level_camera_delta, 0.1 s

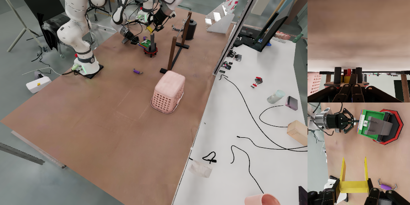R 5 558 1102, -55 82 15, 74 57 -35, 52. L -92 836 1317, 80 43 -42, 46 0 89, 0. Camera 871, 5 81 58, 100 -6 0

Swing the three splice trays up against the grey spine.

R503499525482500501460 L500500500500500500499
